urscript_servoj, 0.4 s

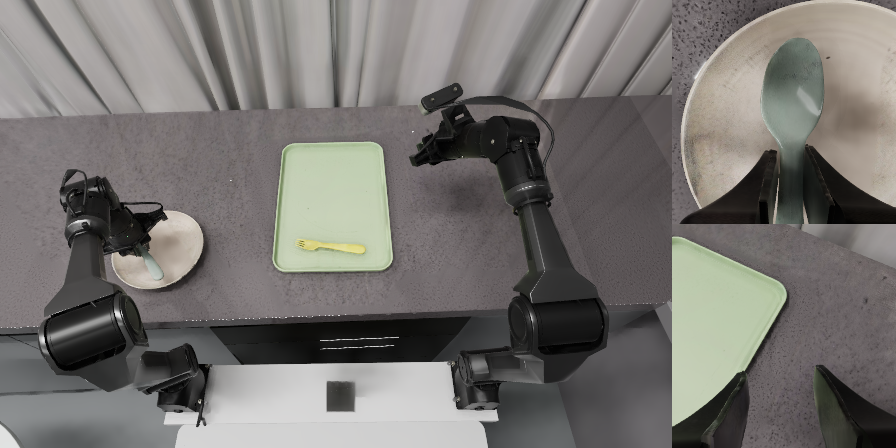R joints 6 79 -84 18 57 -30, 376 -204 221, 65 29 -71, 48 -87 8, 36. L joints 24 77 -59 -1 68 -15, 238 392 61, 13 8 -99, 62 -79 2, 14. Camera -176 -26 798, 54 1 -84, 0 -100 -1
servoj([0.0965, 1.3786, -1.4727, 0.3106, 0.9934, -0.5220]) # right
rq_move(163) # right
servoj([0.4187, 1.3385, -1.0365, -0.0096, 1.1885, -0.2627]) # left
rq_move(220) # left

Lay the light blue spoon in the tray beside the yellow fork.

rq_move(162) # right
servoj([0.4166, 1.3431, -1.0397, -0.0184, 1.1664, -0.2665]) # left
rq_move(233) # left
